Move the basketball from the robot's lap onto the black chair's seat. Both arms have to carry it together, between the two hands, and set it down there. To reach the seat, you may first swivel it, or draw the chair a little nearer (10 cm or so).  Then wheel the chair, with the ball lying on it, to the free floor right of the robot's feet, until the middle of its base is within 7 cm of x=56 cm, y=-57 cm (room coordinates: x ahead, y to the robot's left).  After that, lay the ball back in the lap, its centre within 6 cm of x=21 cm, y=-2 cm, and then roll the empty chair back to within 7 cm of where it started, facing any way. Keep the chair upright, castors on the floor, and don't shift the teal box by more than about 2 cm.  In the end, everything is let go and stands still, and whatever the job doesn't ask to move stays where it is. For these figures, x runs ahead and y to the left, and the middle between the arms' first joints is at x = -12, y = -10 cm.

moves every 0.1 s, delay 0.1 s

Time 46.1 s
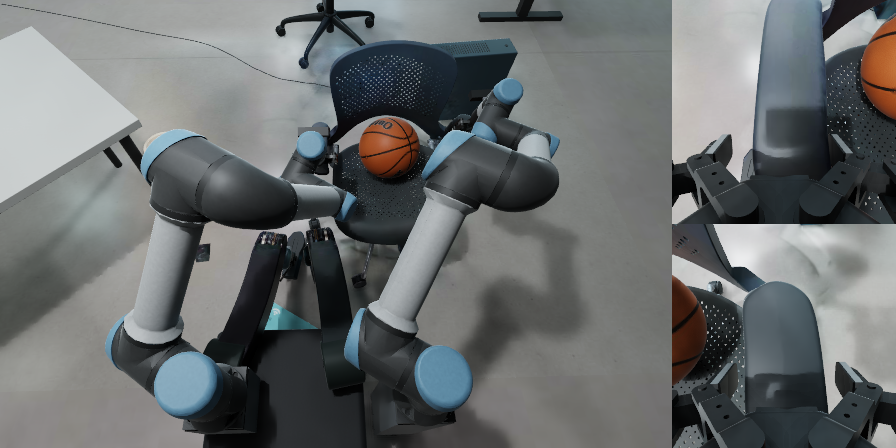C559 R619749495497593537600500508085 L486750465500585553600500501085

R498495491501505500500 L489501514500505501500
R498496490500505500500 L489501515500505501500
R499496490500506499500 L488501517500505501500
R499495491500505500500 L489501515500504500500
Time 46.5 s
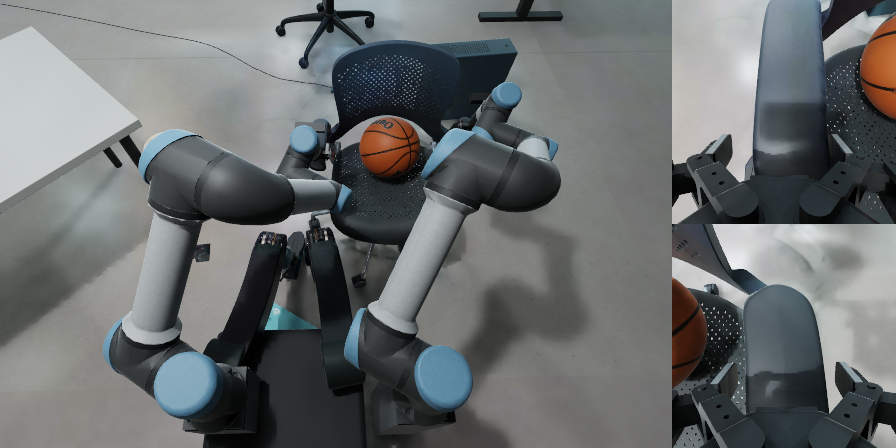C559 R619749492499593537600500501085 L484750470503585553600500494085

R498495491501505500500 L489501515500504501500
R497495491501505500500 L489501516500504501500
R497496490501506499500 L489501518500505501500
R498496491500505499500 L490501515500504500500
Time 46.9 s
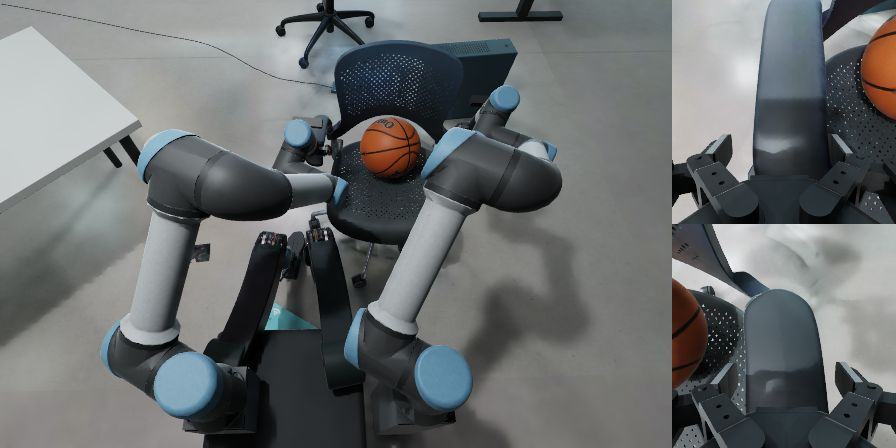C559 R618749488501593537600501495085 L482750475507585553599500487085

R498496491500505499500 L490501515500504500500
R497495491500505500500 L490501516500504501500
R496495490500506500500 L490501518500505501500
R496495492500505500500 L491501515499504501500
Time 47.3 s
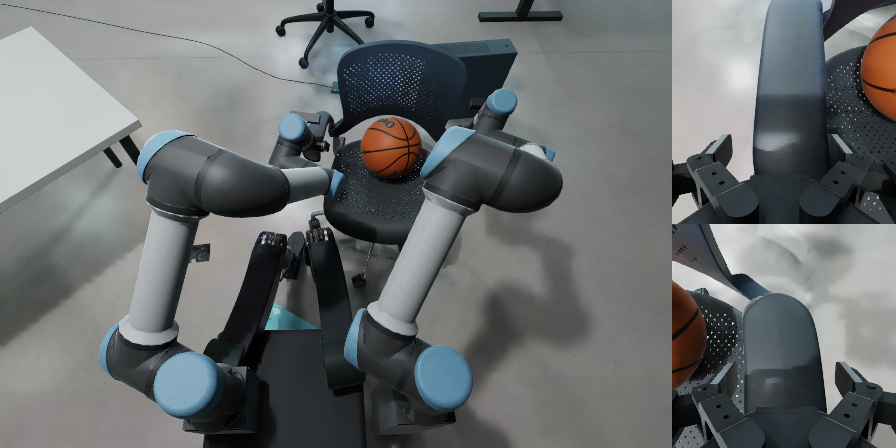C559 R618749485504593537599501488085 L481750481510585552598500481085

R497496492501505499500 L491501515499504500500
R496496491501505499500 L491501516500505500500
R496496490500506499500 L491501518500505500500
R496495492500505500500 L491500516500504501500
